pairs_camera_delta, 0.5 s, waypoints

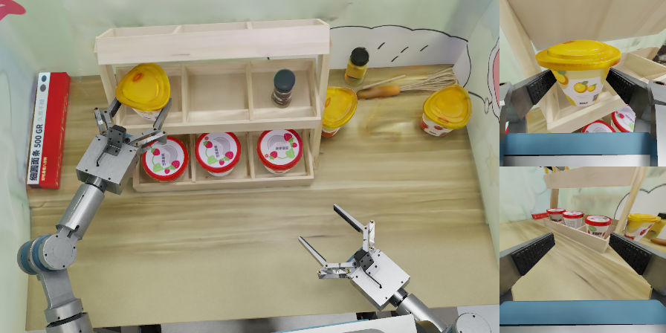R 137 113 1203, -65 -60 46, 74 -65 20, 92. L -196 -139 1131, 32 -78 54, 94 33 -7, 80. Camera 1277, 0 -32 -95

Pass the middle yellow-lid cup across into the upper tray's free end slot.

R: position x=+0 y=+0 z=+0 rotation rx=-0.3 ry=-0.2 rz=+0.5 grip=+2 | L: position x=-6 y=+10 z=-10 rotation rx=+0.0 ry=-0.2 rz=+0.1 grip=+14
